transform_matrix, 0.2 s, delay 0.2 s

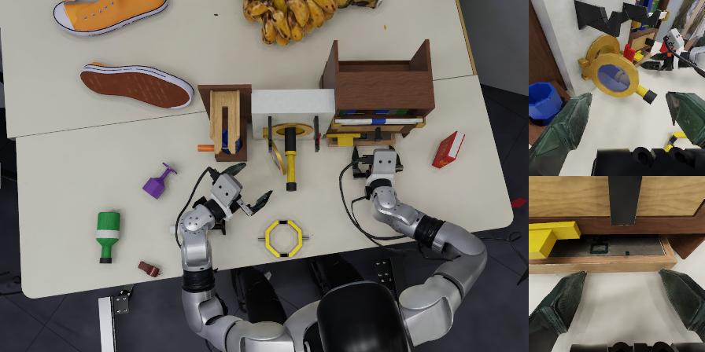R 362 -204 15, 88 -17 -45, -19 -98 0, 80. L 330 94 119, 45 -85 -28, -86 -50 12, 82. Camera 140 118 1106, 19 -4 -98, -21 -98 0
right matrix: 0.443 -0.193 0.875 0.362 -0.084 -0.981 -0.174 -0.204 0.893 0.003 -0.451 0.015; gripper: 0.080
left matrix: 0.241 -0.858 0.453 0.330 -0.182 -0.499 -0.848 0.094 0.953 0.122 -0.276 0.119; gripper: 0.082

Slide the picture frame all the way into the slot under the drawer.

right matrix: 0.383 -0.188 0.905 0.378 -0.064 -0.982 -0.177 -0.207 0.922 0.010 -0.388 0.016; gripper: 0.081
